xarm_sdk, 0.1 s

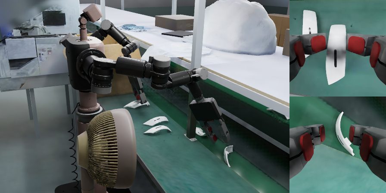R 614 -499 73, 45 -17 -88, 36 -86 35, 68. L 421 183 73, 32 11 -94, 2 -99 -11, 12. Camera -322 -1718 867, 35 87 -34, 93 -37 0
right.set_servo_cartesian([614.3, -499.1, 73.4, 158.0, -18.9, 29.8])
right.set_gripper_position(544)
left.set_servo_cartesian([420.6, 182.6, 73.2, -173.2, -18.5, -1.0])
left.set_gripper_position(98)

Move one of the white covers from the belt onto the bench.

right.set_gripper_position(850)
left.set_servo_cartesian([421.2, 181.1, 63.8, -171.2, -18.4, -5.6])
left.set_gripper_position(0)
